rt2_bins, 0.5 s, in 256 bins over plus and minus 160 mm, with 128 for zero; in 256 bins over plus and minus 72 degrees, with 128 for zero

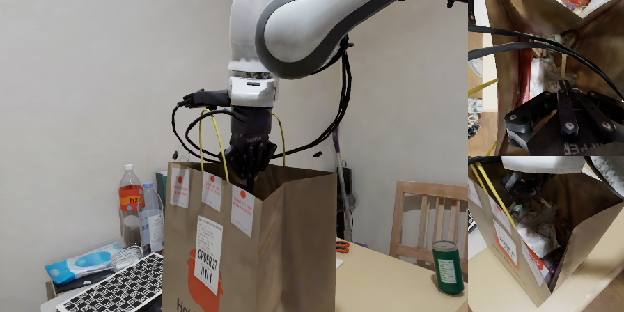R 625 100 341, 21 -5 -98, 10 -99 7, 5. Camera 170 457 491, 80 -58 -15, -59 -80 -4

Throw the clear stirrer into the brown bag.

0 139 125 89 125 114 125 254
